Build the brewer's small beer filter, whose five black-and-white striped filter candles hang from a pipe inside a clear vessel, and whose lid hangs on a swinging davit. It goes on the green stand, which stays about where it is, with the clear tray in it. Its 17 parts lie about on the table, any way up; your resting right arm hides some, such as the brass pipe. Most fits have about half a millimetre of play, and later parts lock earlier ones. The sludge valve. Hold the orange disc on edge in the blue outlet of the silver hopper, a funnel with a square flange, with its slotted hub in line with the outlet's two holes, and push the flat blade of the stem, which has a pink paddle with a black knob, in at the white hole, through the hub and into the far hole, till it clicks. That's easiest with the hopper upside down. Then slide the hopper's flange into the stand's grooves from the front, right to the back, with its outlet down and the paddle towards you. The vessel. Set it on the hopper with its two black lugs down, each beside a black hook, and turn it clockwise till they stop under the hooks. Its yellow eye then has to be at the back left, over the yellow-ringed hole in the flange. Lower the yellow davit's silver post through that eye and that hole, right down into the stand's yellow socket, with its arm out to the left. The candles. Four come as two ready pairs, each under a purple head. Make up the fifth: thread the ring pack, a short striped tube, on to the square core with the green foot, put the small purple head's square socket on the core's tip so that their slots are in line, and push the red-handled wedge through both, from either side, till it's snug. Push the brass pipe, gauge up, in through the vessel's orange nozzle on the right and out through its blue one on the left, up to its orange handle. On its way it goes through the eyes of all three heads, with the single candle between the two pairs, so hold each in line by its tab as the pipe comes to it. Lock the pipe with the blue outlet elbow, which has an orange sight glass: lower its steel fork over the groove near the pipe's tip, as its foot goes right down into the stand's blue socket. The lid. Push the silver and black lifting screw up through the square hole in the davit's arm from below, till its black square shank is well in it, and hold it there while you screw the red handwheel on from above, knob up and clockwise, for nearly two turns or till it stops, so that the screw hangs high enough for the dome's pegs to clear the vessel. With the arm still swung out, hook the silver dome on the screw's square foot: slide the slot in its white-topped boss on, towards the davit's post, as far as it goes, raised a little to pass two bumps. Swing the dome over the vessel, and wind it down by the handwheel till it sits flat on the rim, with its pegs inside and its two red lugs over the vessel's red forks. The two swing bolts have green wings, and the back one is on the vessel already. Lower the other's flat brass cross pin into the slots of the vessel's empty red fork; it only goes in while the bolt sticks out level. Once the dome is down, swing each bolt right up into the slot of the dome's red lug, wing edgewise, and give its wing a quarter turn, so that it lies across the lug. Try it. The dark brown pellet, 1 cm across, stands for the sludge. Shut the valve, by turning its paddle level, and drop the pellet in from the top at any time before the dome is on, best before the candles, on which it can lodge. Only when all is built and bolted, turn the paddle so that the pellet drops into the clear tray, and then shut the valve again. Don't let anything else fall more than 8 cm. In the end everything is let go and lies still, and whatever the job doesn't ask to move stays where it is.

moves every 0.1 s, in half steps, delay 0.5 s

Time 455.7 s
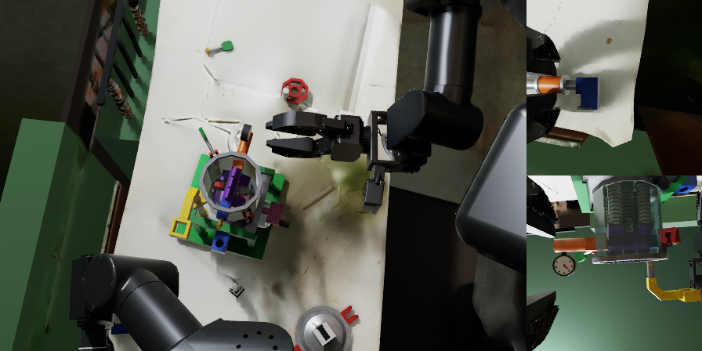C573 R497727337400502506498400505062e583687394 L434775268500600500400500497020e498667237

L504466498502498499490
L507432496504494498490
L512432494513482495490
L528454493521474492490
L538470487521470489490
L536472491522470491490
L537472493522470491490
L537474490523470488490
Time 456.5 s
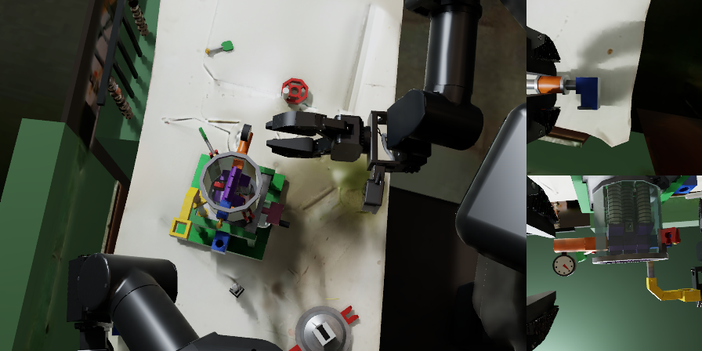C573 R497727337400502506498400505062e583687394 L436769268502600501400502495020e496662232

L538474492523470488490
L537476490522468491490
L540476491522470491490
L539474489523470488490
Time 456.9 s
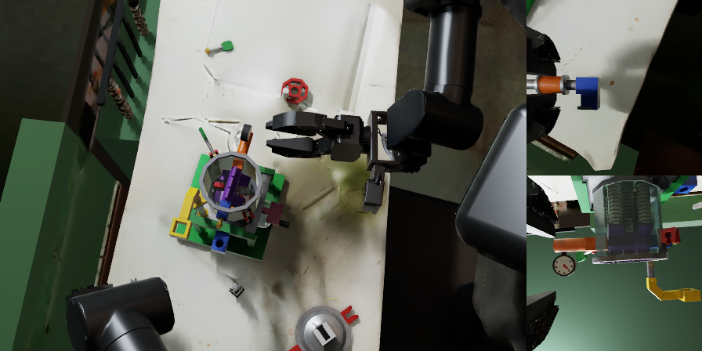C573 R497727337400502506498400505062e583687394 L443762265506598518404511473020e495656214

L538476487523470488490e533498425
L538476487521470489490e539498426
L539476485521470489490
L538476487521470489490
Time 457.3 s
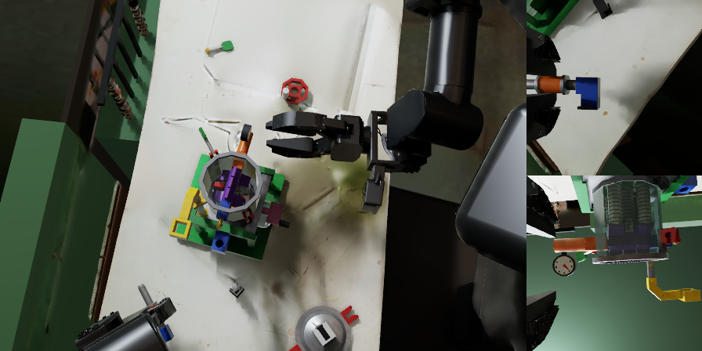C573 R497727337400502506498400505062e583687394 L450758264507594533412521457020e498656200

L538478487521470489490
L539476489522470491490
L537476485521470489490
L540476486521470489490
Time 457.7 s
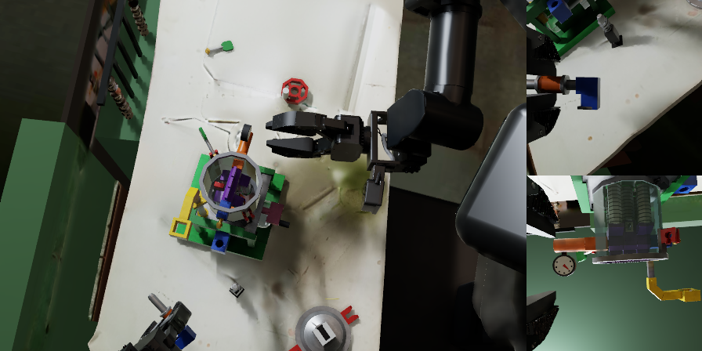C573 R497727337400502506498400505062e583687394 L458753261505587549425536444020e505656184

L538476487521470489490
L542478485521470489490
L539480485521470489490
L542482485520470487490
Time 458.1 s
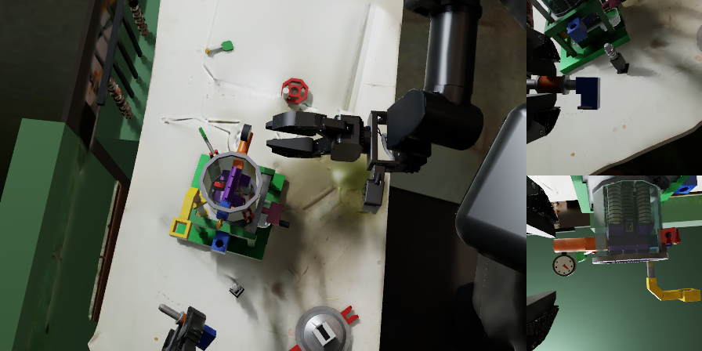C573 R497727337400502506498400505062e583687394 L466748259498577564444552436020e517658169

L537482490522470486490
L534484492522472486490
L527488495524474486490
L522490500526474485490
